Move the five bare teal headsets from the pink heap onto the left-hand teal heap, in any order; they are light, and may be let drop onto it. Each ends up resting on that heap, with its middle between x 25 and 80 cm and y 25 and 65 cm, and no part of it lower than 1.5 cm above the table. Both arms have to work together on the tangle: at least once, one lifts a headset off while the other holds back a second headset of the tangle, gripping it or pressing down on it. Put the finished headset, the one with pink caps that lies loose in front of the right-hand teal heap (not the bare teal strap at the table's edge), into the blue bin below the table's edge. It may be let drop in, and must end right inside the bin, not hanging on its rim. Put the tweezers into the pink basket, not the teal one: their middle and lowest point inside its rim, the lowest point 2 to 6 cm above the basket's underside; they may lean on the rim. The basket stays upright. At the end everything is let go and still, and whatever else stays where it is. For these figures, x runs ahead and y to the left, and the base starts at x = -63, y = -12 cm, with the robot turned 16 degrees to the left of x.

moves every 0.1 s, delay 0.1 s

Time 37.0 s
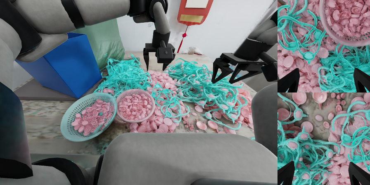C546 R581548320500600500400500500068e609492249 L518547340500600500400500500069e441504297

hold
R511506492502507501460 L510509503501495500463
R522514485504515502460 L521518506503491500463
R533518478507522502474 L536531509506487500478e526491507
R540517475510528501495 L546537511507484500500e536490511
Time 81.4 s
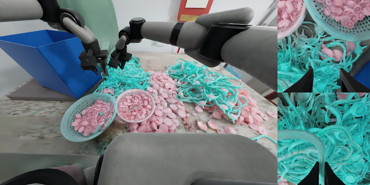C546 R472568376488598517405484526006e549512311 L454555342501600500402501482033e425496268

R483521503499491499494
R490511500500495500528
R495504498499499501528
R497499499499500501521
hold
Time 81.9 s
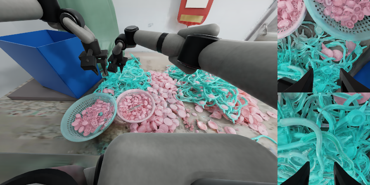C546 R467575378489598516402487516031e538518312 L454555342501600500402501482033e425496268

hold
hold
hold
R503486498
R505472496
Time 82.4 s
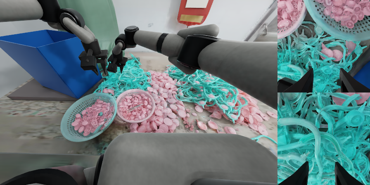C546 R466575378488598514402486517032e540517312 L454555342501600500402501482033e425496268

R519461492
R529455488
R536466489502502498500
R535476492502502499500
R521488496
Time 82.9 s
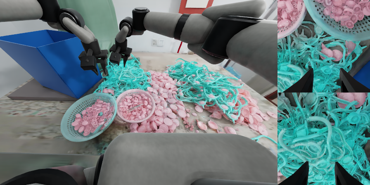C546 R475559371487598514402485515032e552509310 L454555342501600500402501482033e425495268

R509495502
R501498501
hold
hold
hold
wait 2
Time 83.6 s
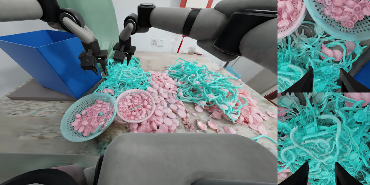C546 R479557370487598515402485515032e556507309 L454555342501600500402501482033e425495268

hold
hold
hold
hold
hold
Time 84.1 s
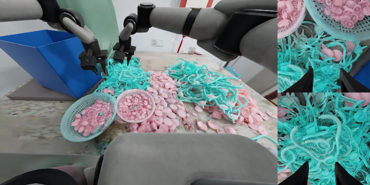C546 R479557370488598515402485516032e556506309 L454555342501600500402501482033e425495268

hold
hold
hold
hold
hold
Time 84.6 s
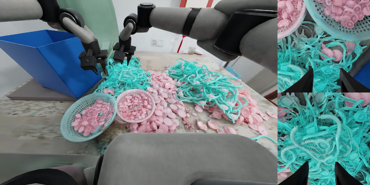C546 R479557370488598515402485516032e556506309 L454555342501600500402501482033e425495268

done
